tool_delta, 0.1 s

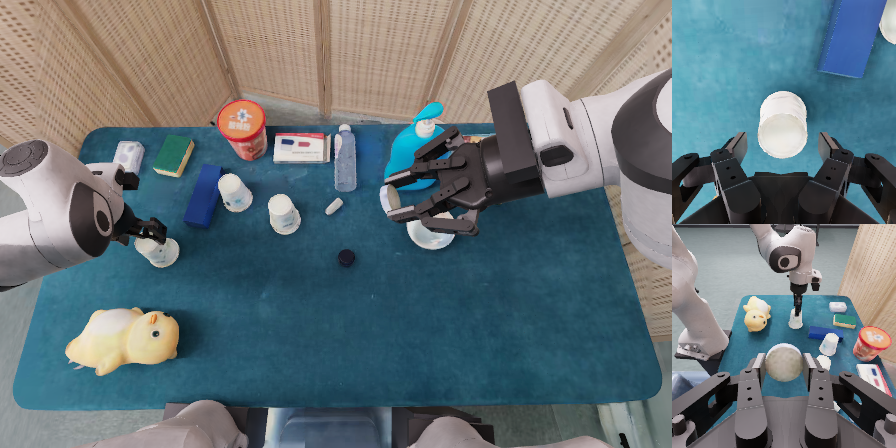R 82 415 201, -82 57 -1, -2 0 100, 37. L -423 746 257, 1 100 -2, 100 0 2, 72. Camera 849, 0 93 37, 100 0 0

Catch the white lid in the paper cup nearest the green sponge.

R500500500500500500490 L504499512500501500501
